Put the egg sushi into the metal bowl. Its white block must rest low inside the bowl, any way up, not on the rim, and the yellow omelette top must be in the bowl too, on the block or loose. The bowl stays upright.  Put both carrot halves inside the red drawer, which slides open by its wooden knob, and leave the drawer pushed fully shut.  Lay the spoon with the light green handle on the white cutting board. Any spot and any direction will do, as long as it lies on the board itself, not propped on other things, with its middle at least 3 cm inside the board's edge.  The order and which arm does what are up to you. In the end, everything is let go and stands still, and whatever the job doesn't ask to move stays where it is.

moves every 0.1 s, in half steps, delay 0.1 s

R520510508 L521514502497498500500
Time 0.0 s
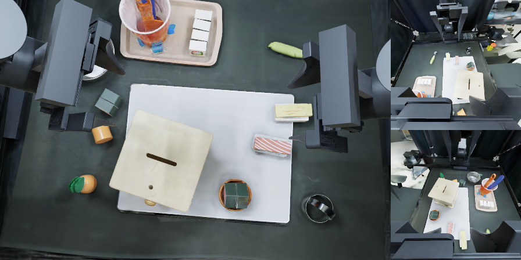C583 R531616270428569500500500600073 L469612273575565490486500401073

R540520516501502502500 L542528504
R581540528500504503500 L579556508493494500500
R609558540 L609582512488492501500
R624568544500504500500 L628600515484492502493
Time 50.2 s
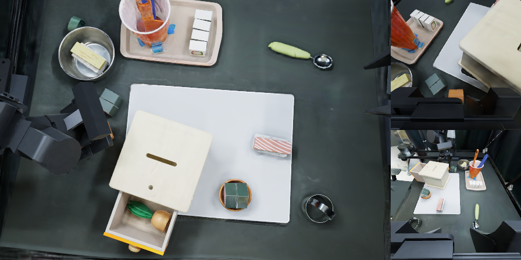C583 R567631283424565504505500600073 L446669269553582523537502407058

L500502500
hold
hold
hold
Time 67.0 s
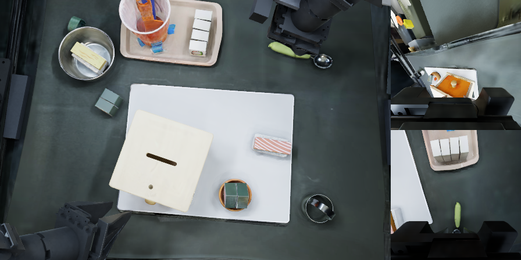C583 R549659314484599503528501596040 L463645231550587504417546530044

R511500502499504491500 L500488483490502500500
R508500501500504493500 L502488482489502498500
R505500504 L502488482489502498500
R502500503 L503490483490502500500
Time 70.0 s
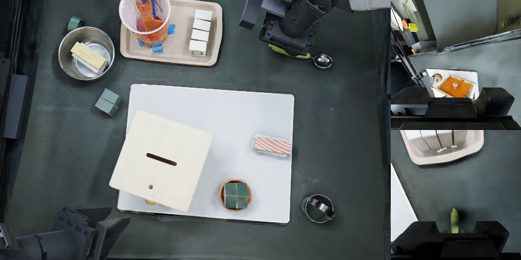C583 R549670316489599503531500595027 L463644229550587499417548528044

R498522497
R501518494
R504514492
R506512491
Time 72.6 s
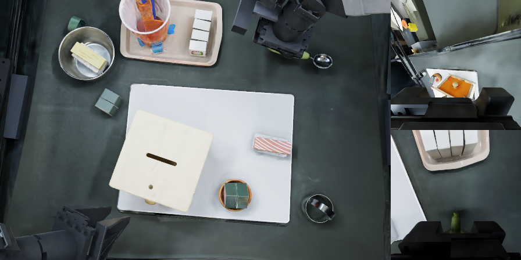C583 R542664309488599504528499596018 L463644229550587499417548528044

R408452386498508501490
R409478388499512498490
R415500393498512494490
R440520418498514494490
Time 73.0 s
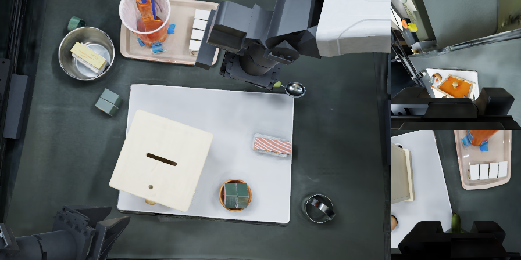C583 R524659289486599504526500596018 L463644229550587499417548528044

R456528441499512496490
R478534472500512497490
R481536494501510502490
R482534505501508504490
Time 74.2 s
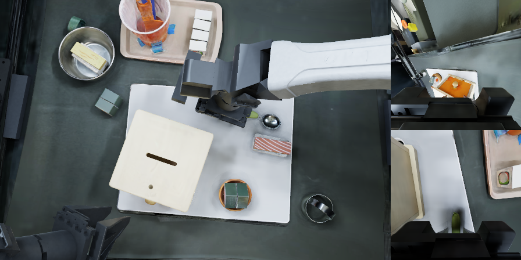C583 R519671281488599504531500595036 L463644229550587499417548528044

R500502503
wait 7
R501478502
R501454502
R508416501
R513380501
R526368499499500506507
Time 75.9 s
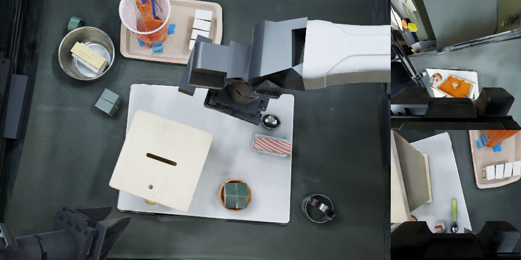C583 R524652281489599505532499595044 L463644229550587499417548528044

R514460500
R507464500
R501464502500498507500
R498464501500498507500
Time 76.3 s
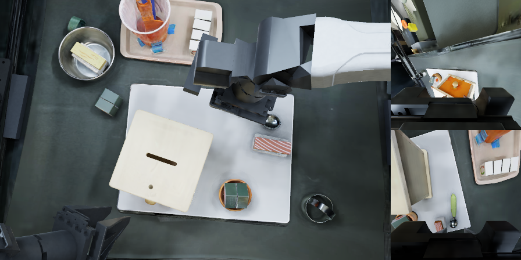C583 R526652280492600504531498595044 L463644229550587499417548528044

R498464501500498507500
R498466501500500507500
R496474501500500507500
R498488501
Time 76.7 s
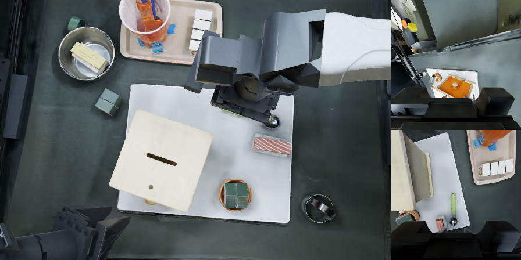C583 R526647280489599505532499595044 L463644229550587499417548528044

hold
R502506499
R502506499
R502506499
R502506499
R500506500
R500506500
R500506500
R500506500
R500506500
R500506500
R500506500
R500506500
R500506500
R500504500
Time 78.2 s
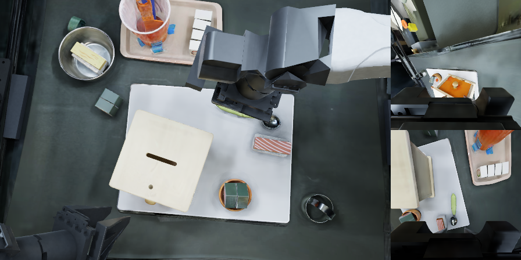C583 R526647281488599505532499595044 L463644229550587499417548528044

hold
hold
hold
hold
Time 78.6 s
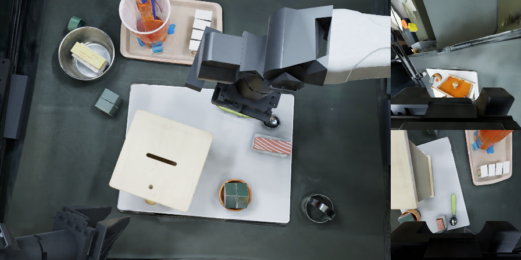C583 R526647281489599505532499595044 L463644229550587499417548528044

hold
hold
hold
hold
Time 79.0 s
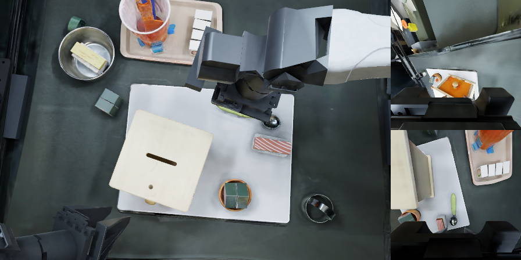C583 R526647281489599505532499595044 L463644229550587499417548528044

hold
hold
hold
hold
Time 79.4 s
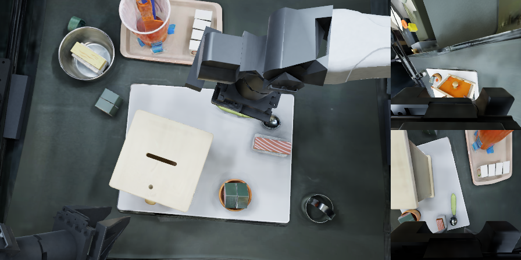C583 R526647281489599505532499595044 L463644229550587499417548528044

hold
hold
hold
hold
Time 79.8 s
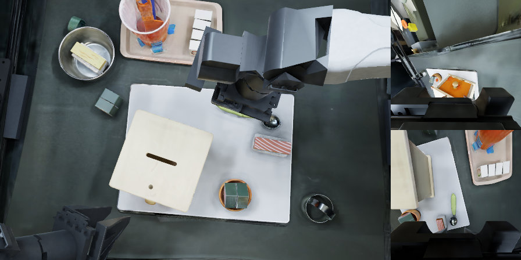C583 R526647281489599505532499595044 L463644229550587499417548528044

done
